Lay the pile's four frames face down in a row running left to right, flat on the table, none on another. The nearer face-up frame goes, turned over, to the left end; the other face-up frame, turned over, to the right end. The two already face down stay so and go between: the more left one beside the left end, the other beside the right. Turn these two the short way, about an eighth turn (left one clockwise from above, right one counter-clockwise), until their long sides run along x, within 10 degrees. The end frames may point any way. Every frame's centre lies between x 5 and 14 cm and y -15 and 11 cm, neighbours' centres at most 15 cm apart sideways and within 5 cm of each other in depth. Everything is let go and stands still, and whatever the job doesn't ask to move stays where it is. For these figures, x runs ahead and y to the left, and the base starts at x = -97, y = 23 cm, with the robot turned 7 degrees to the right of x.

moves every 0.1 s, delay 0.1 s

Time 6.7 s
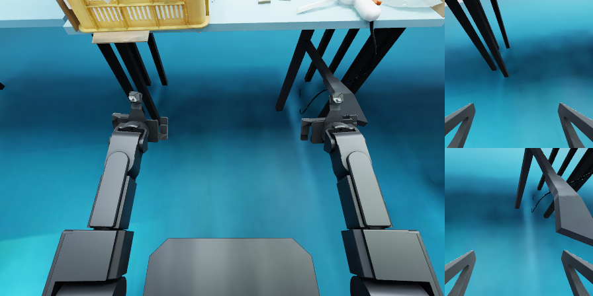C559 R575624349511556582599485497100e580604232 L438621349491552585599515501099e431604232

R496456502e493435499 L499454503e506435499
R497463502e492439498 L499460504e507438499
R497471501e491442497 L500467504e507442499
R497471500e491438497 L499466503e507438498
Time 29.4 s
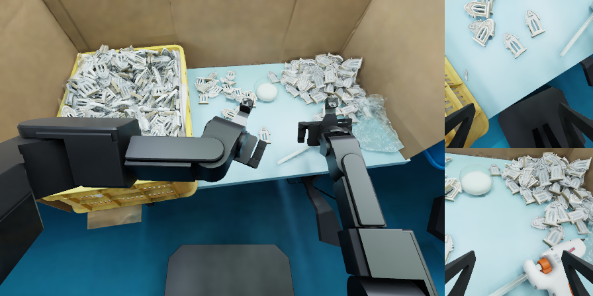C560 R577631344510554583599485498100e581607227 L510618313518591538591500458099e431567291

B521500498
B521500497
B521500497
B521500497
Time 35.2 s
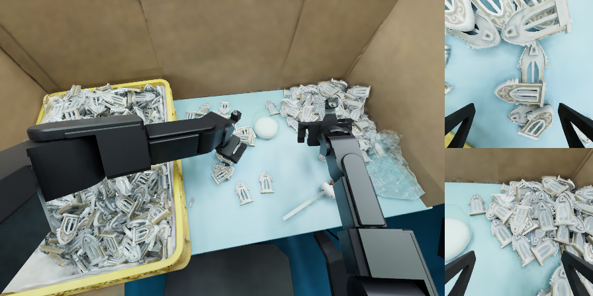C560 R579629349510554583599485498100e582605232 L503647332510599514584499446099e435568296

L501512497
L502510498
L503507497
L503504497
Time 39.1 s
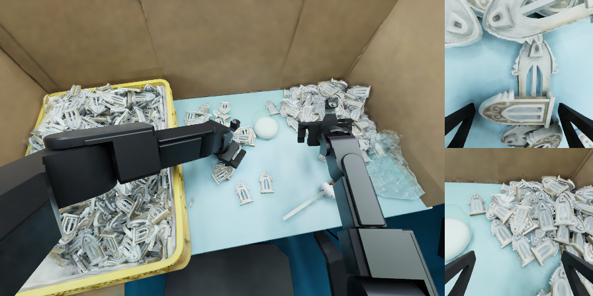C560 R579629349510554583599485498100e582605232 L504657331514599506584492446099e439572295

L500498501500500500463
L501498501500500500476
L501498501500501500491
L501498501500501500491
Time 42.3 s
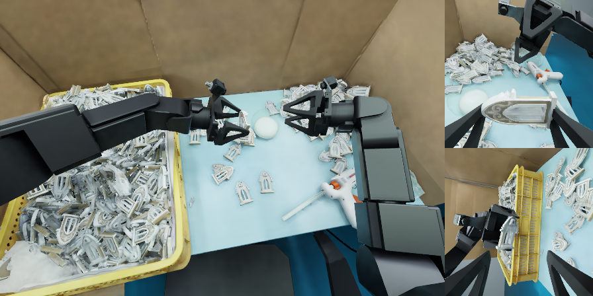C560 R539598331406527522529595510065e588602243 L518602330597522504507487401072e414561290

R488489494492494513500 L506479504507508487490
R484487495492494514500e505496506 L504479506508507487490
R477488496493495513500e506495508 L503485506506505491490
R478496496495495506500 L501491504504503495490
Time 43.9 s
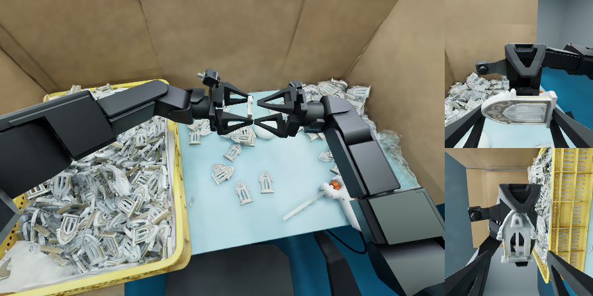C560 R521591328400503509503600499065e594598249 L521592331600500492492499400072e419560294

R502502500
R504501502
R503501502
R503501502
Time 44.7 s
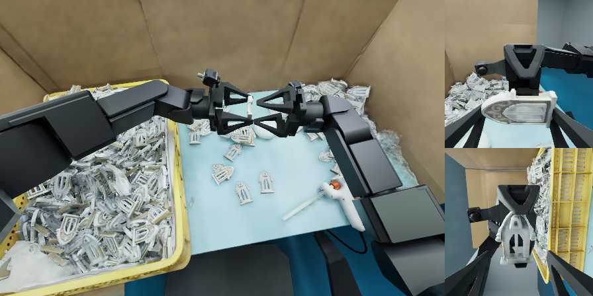C560 R522591328400504508504600499065e595597250 L521592331600500492492499400072e419560294

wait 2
R496498500500501502500
R493498500500501503500
R491498500500501503500
R489497500500501504500
R488498500500501505500e494502500
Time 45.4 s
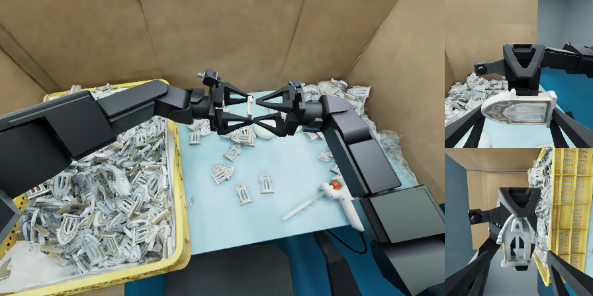C560 R521591329401503510503600500065e595597250 L521592331600500492492499400072e419560294

R488499499500501505500e495501500
R491502497
R496501498
R497500498
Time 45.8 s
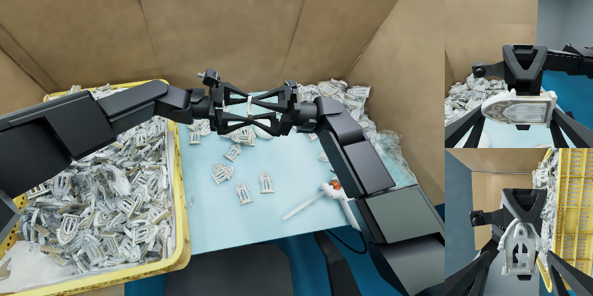C560 R518590329401499511500600501065e594597251 L521592331600500492492499400072e419560294

R497500498
R497500498499500501460
R497500498499500501460
R497500498499500501471
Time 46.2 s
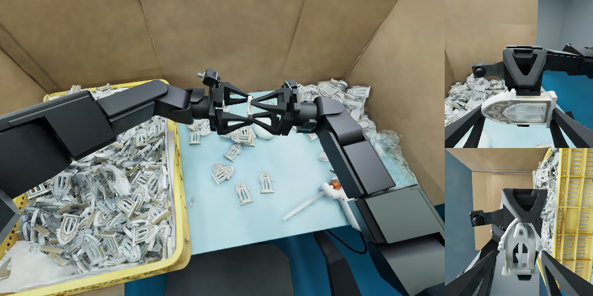C560 R518591329401499511499600501033e594597250 L521592331600500492492499400072e419560294

R497499499499500501490
R497498499500500501492
R497498499500499501492
R497498499500499501492
R498498500
R498498500
R498498500
R498498500
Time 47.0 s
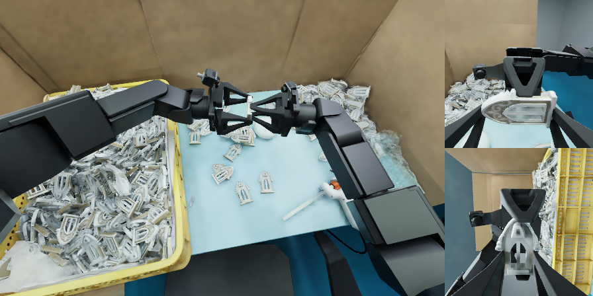C560 R518591329401498512498600500031e594598250 L521592331600500492492499400072e419560294

R498498499
R498497499
R498497499
R498498500
R499498500
R498498499
R498497499
R498498499
R499498500
R499498500 L500499499500500500520
R499498499 L500499499500500500520
R499498499 L500499499500500500516
R502499501
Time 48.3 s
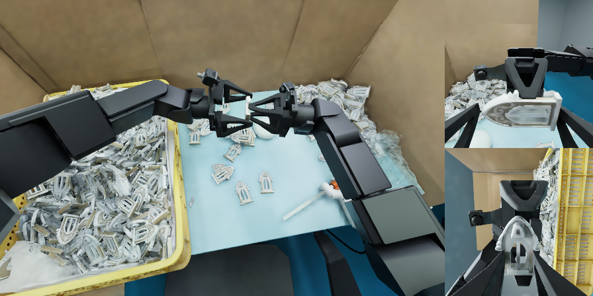C560 R516591329401497510497600499031e593598250 L521593332600500493493499400090e419560294

R505499502
R505500501
R504500501
R518504500501500495490 L486500500
R532509498501500492490 L473499501
R528514498501499487490 L460496505
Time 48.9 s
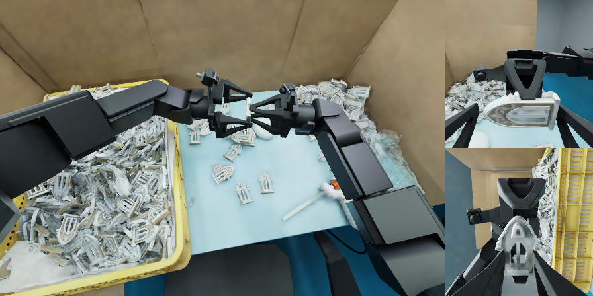C560 R521593328400502509502600500031e596597250 L518592331600499491491498400090e417559293

R516515499502498485490 L456491507
R505511498502497488490 L465488505
R501511499502496487490 L468485503
R502513499502496485490e516484513 L467482502
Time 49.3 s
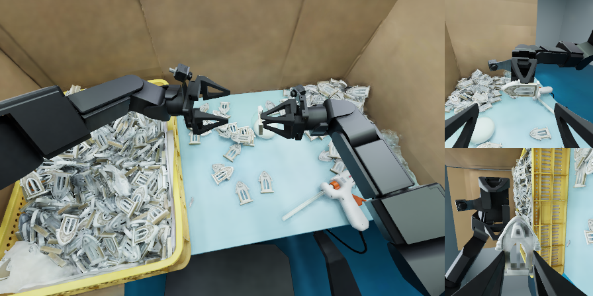C560 R526600328402521507521598501031e603592251 L504590332600500492492497400090e409555290

R502510499502497487490e516484513 L468482504502499501500
R504513499503496484490 L470482505502498500500
R503516498503496481490 L473483502
R502517498502495480490 L482488501
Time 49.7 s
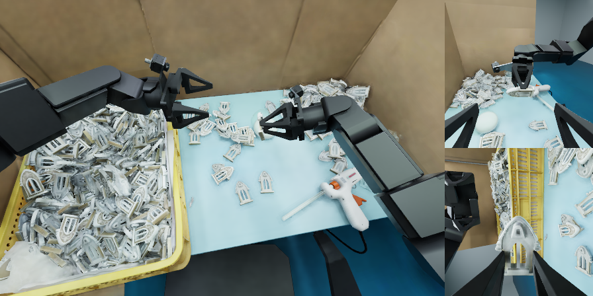C560 R528607327410542504543590503031e607588256 L493585333600500492492498400090e403550288

R502516498503494481490 L490492502
R502516499503495481490 L497495500
R503517498502495480490 L499496499
R503516498502494480490 L498496499
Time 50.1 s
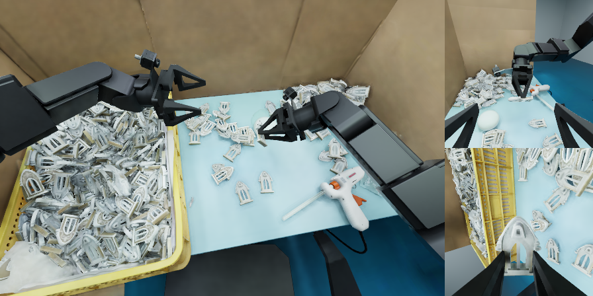C560 R529616327425566500566575508031e609583262 L491583334600501493493499400090e401549287

R503516499503494480490 L498496500
R503516499503495481490 L498497500
R503517497502495481490 L498498501
R502517497502495480490e496483524
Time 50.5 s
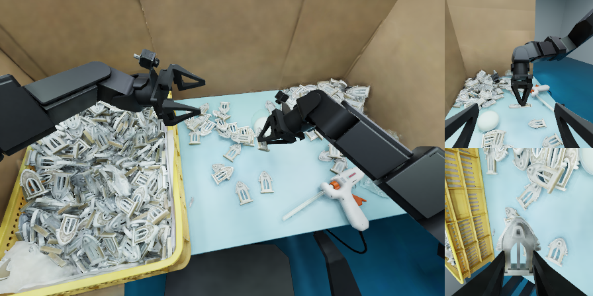C560 R532624326447585498584553513031e608579269 L491583334600501493493499400090e401549287

R500517499502494481490e493483527
R502517500503493480490
R503520500502496480490
R499525497500495480490
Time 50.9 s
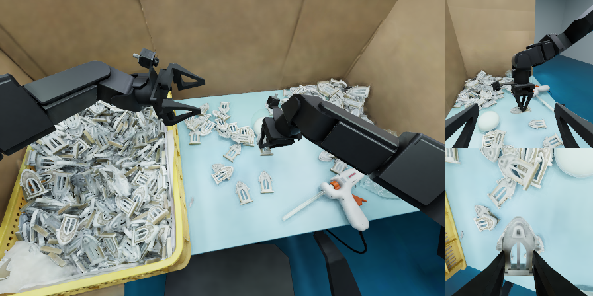C560 R535631326473596499594527519031e605574278 L491583334600500493493499400090e401549287

R497525498500495481490
R499527500501496484490e478492522
R501526501501497488490e482494517
R503523501500498490490
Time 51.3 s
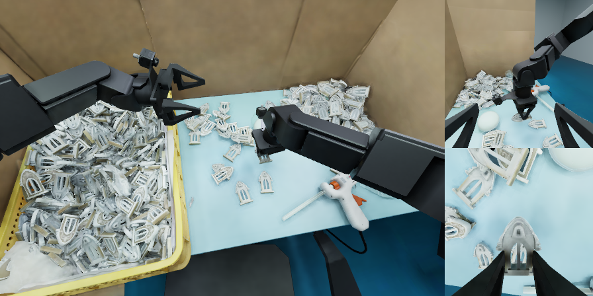C560 R535641325494600498597506525031e598573284 L491583334600500493493499400090e401549287

R501516502501499494490
R498513502500499497490
R498512501
R498512500
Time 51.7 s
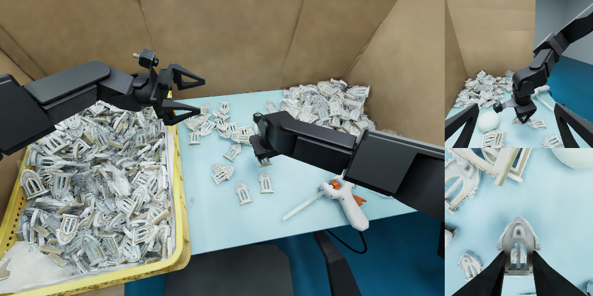C560 R536646326500600498597501526031e595573286 L491583334600500493493499400090e401549287

R498511499e493498505
R498511497e494498504
R499510499
R497506504
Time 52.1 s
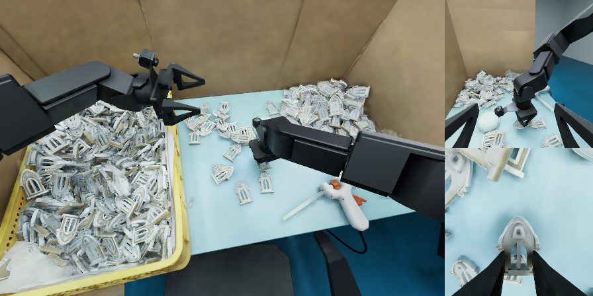C560 R536651325500600497597501526031e594574286 L491583334600500493493499400090e401549287

R496504503
R496502501
R497501501
R497501501
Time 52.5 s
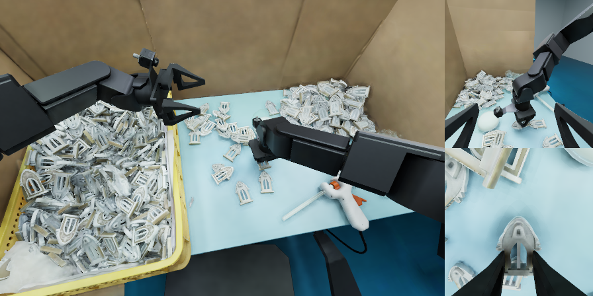C560 R536651325500600498597500526031e593574287 L491583334600500493493499400090e401549287

R497500501
R497500501
hold
hold
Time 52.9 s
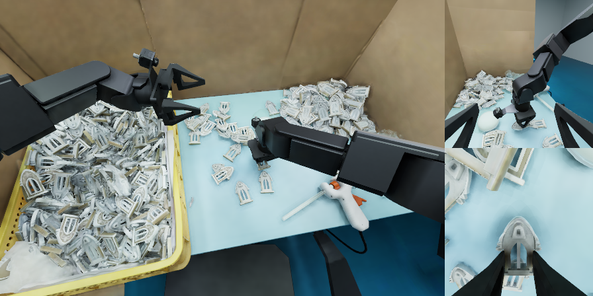C560 R535652326500600498597501526031e592574287 L491583334600500493493499400090e401549287

hold
hold
R498502501502500499490
R496505502503500499490
R496508500
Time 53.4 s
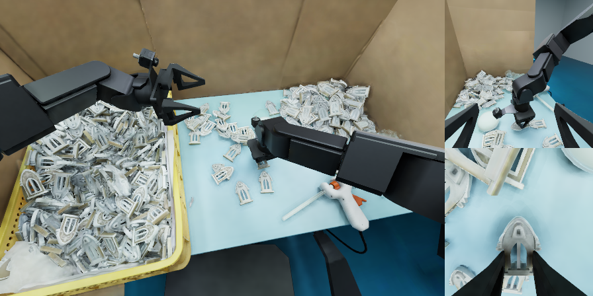C560 R534652327500600501597500526031e591574287 L491583334600500493493499400090e401549287

R498510497
R501508497
R501506497
R500506497500500499490
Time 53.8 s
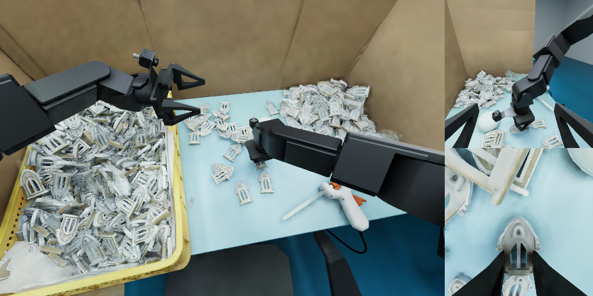C560 R534654328501600501597499526031e590575287 L491583334600500493493499400090e401549287

R500508496
R501509496
R501507496
R501504497
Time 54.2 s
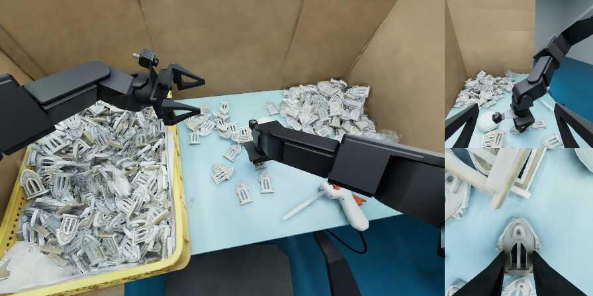C560 R534657327501600501597499525031e589576287 L491583334600500493493499400090e401549287

R500502497
R500501497
R501502496
R500501497
R500501497
R501501497
R501501497
R500501497
R500501497
R500501497
R500501497
R500500497500500500520
R500500497500500500520
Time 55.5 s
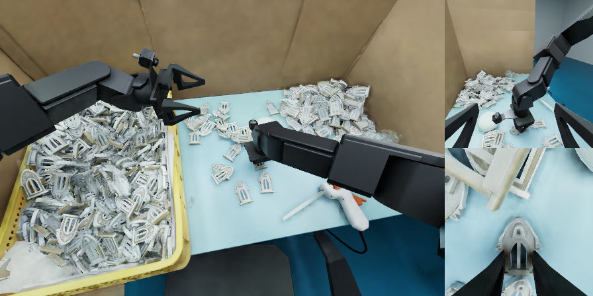C560 R534657327501600502597498526034e589576287 L491583334600500493493499400090e401549287

R500493498500500500515
R500484504
R498473505
R501466508
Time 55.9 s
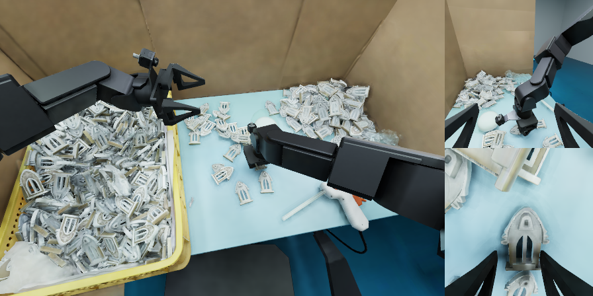C560 R532656323502600498597499526049e589576287 L491583334600500493493499400090e401549287

R490464508504496500500
R477466505505493500500
R472472500504492500500
R463480496503491500500
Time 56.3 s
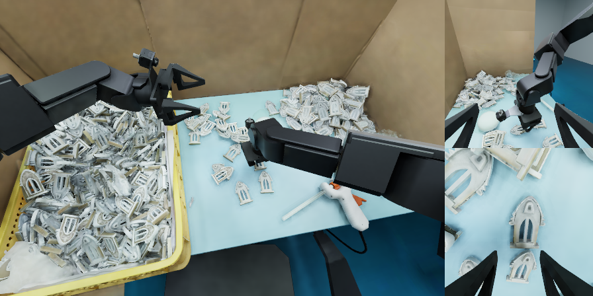C560 R529648322505600500595495531049e588574289 L491583334600500493493499400090e401549287

R460484497504490499500
R458486496504490499500
R461488496504491499540
R466490498504492499540e471488516
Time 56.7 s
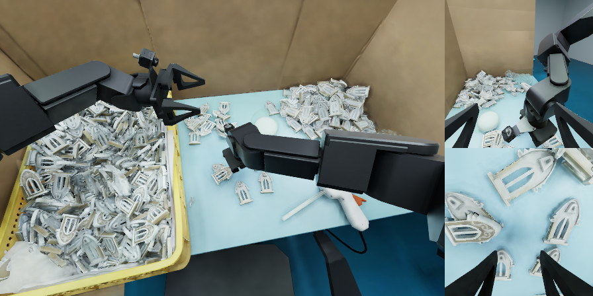C560 R515646317508600503590492543062e578573293 L491583334600500493493499400090e401549287

R472492500503493499538e473486516
R478491504503494499518
R488492508503498499508
R494499508
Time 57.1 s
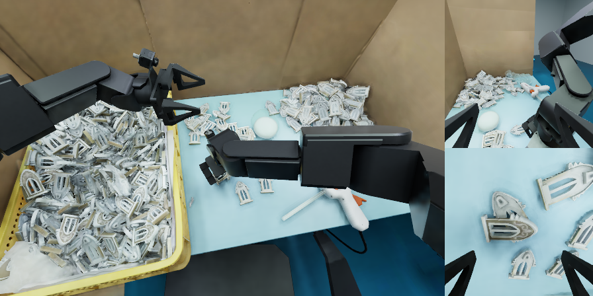C560 R505646313508600505585490551099e570572296 L491583334600500493493499400090e401549287

R497502510
R496503509502500500500e492494505
R496503507e492493505
R497501507
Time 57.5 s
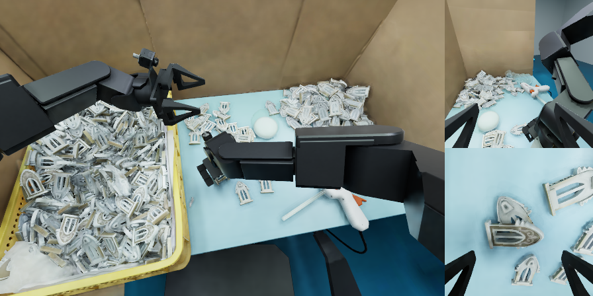C560 R504650312509599505585490552099e567572296 L491583334600500493493499400090e401549287

R496498512
R496500510502500500500
R496500508
R498497508
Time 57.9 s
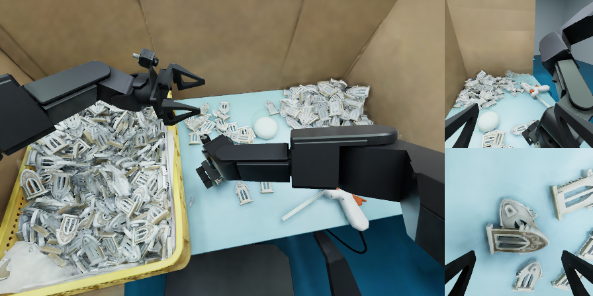C560 R503651314509599507584488553099e565572296 L491583334600500493493499400090e401549287

R499496507
R499495506
R499495506
R498495506
R498495506
R499496505
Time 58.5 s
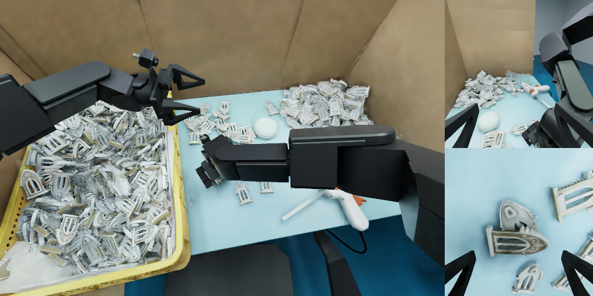C560 R503651314510599507584488553099e565572296 L491583334600500493493499400090e401549287

R499497504
R500497504
R500497503
R499497502
R499498501
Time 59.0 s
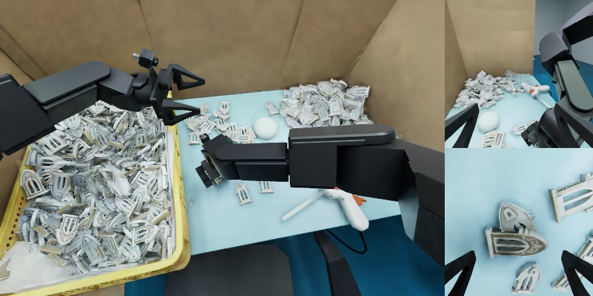C560 R503651314510599507584488553099e565572296 L491583334600500493493499400090e401549287

R499498501
R499498501
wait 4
R500503500501500499500
R501506500
R501507499
R503508498501500499500
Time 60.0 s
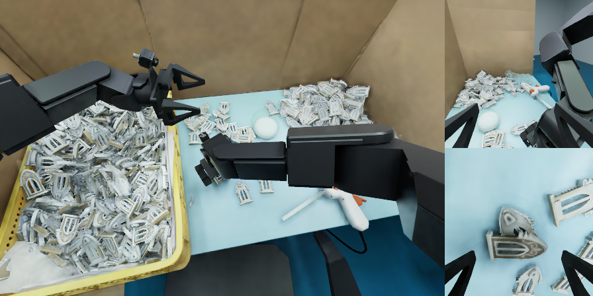C560 R503651316510599508585487552099e564572296 L491583334600500493493499400090e401549287

R502510497
R501509495
R501509494
R501508495
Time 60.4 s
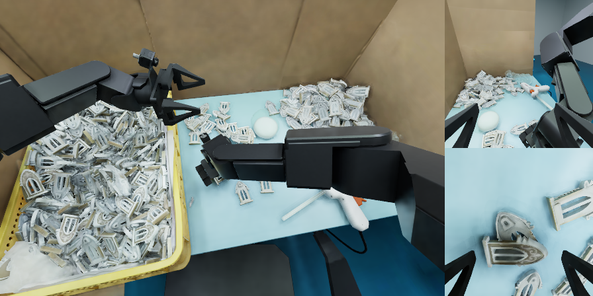C560 R503653317510599509585487551099e563573296 L491583334600500493493499400090e401549287

R502508495
R502506495
R501504495
R501503495
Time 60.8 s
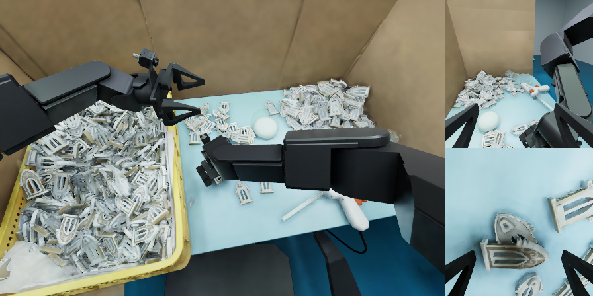C560 R503654316510599509585487551099e563574295 L491583334600500493493499400090e401549287

R501503495
R501502496
R501501498
hold
hold
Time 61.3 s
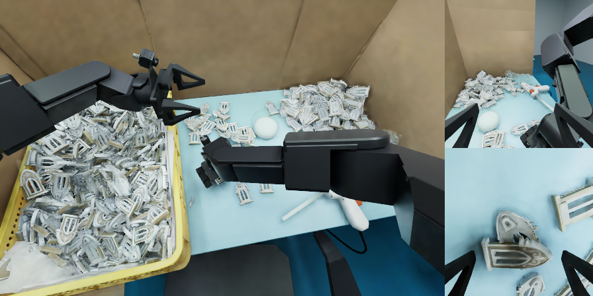C560 R503655316510599509585487552099e563574295 L491583334600500493493499400090e401549287

R501502499
R501503499
R501503499
hold
R500500501500499499464
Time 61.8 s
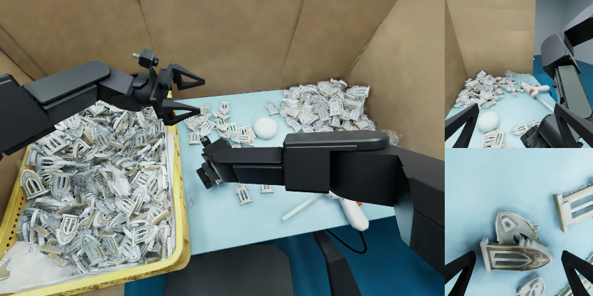C560 R503656315510599509585487552099e563575295 L491583334600500493493499400090e401549287

R500499501500499500464
R500499501500500500477
R500498501500500500492
R500498501500500500492
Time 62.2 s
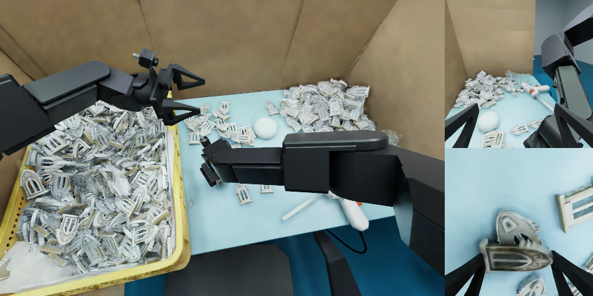C560 R503656315510599509584487552072e563575295 L491583334600500493493499400090e401549287

R500498501500500500492
R500494501 L502500499501500500476
R500490500 L504501499501500500476
R500480500 L506503498500500500486
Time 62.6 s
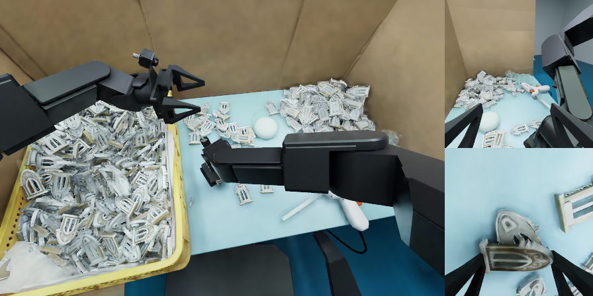C560 R503656315511599508585487552072e563574295 L491583334600501494494500400065e401549287

R499470502 L508504497
R502462506500500508490 L509504496
R506460508498503514490 L512505495500501498500
R509470505497504512490 L512505494
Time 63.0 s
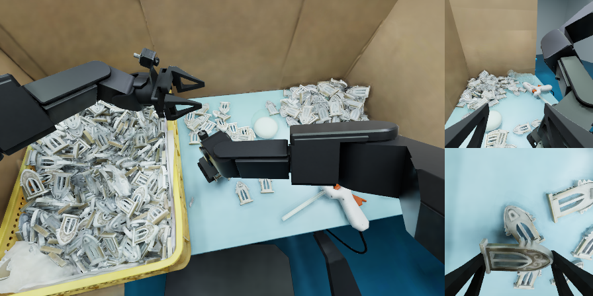C560 R503644315503600506586495551072e568571297 L491583335600500495495501400066e401549287

R506474508498504513490 L512506493
R503474506496504518490 L513504494
R507472509495506520490 L515505494
R512477507494507519490 L516507493499502498500
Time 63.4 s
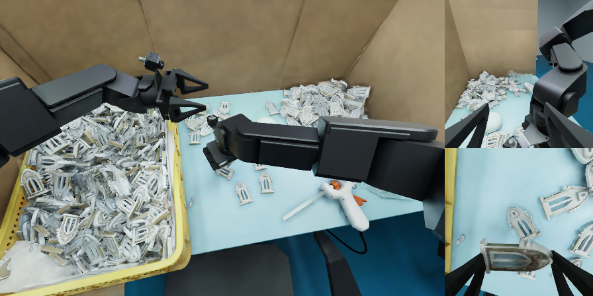C560 R504635319482598502587515546072e581570294 L494585335600500495495501400066e403551288

R509478505495506519490 L517507492499502497500
R508476506496506520490 L517508493
R510476507495506519490 L515509494
R510477508495507519490 L514508495500502499500
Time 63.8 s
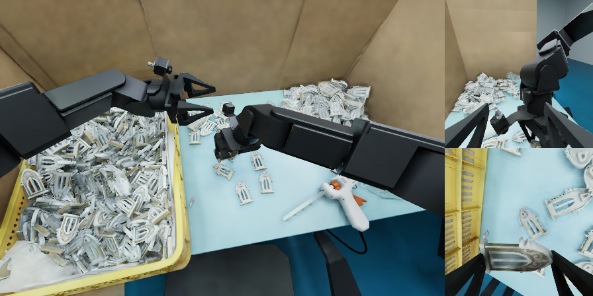C560 R506627320456590496582542538072e594572287 L498586333600497494494501400066e405553289

R510477509496507519490 L515507495
R510478507496506518490 L515506495
R511478508496506518490 L513507496
R511478509495507518490 L512507495
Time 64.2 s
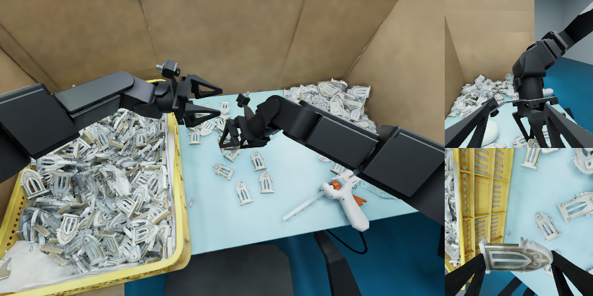C560 R507618322433574494569566530072e601575280 L502587333600497493493503400066e407554290

R513480511495508517490e513511477 L513506495
R515482511495508517490e510512476 L513506495
R514482510494507518490 L514505495499501498500
R515483510494507517490 L514504494
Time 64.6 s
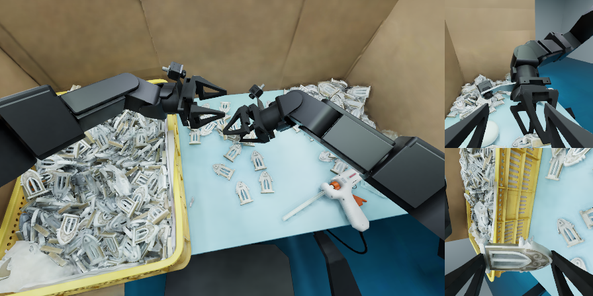C560 R508609325415553495551584520072e604579272 L505588332600497493493503400066e409555290

R516482513494508517490 L513505495
R516483512495508517490 L512505495
R515483511495507517490 L512504495
R514482510494506517490 L512504495
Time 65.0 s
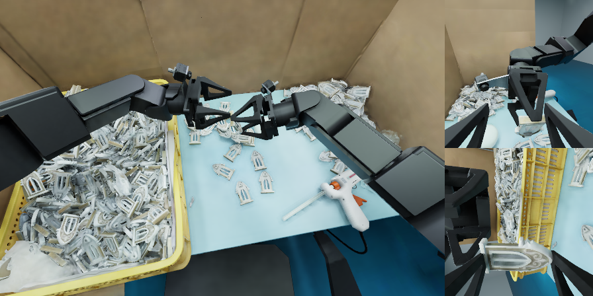C560 R511601328404529499528595510072e605583267 L508588332600496493493504400066e410556291

R510489508496505510490 L510503495
R507491507497504508490 L509503495
R504487505497503510490 L508503495
R505487506497504510490e489513488 L509503495
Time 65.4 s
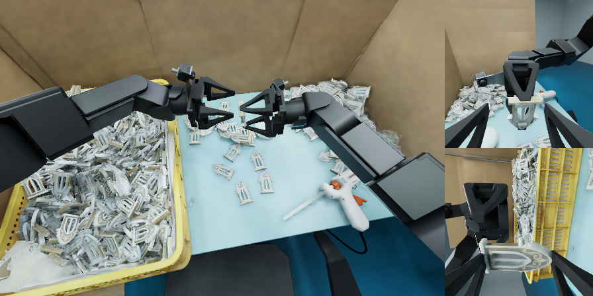C560 R514596330401515503515599504072e605585263 L509588332600496493493504400066e411557291

R505491504498503508490e488514487 L509503494
R503492504499503508490 L509503495
R503492504498502506490 L509503495
R505491505498503506490 L510503495
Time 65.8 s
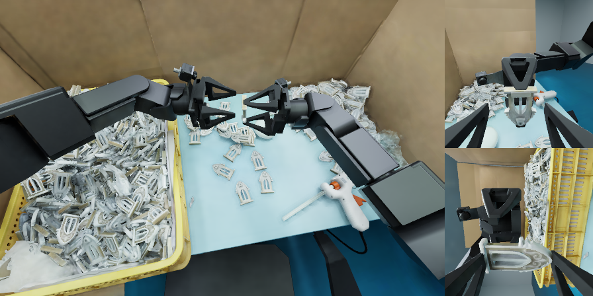C560 R515594331400505505505600502072e601589260 L511588332600496493493504400066e412557291

R504492503499502505490e489509492 L509503494
R502496502499501503490e488510491 L509503494
R500497502 L510503494
R502498501 L510503494
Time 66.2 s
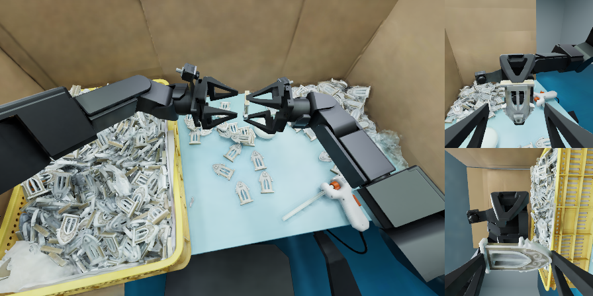C560 R515592332400501506501600501072e599592259 L512588333600497493494504400066e412557292

R504499502 L508503494
R503499502 L506503495
R502500501 L505503495
L505503496
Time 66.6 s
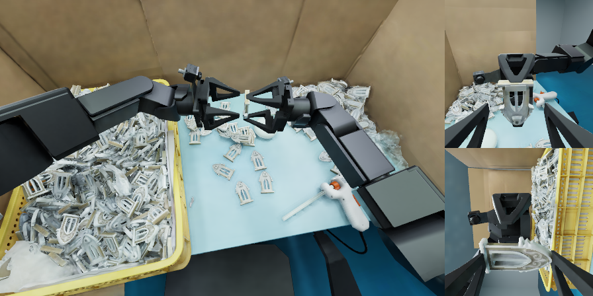C560 R516591332400501506501600501072e599592258 L513589332600496493493503400066e413558292

L502501498
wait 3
L503499501
L506498502499499499500
L508498501
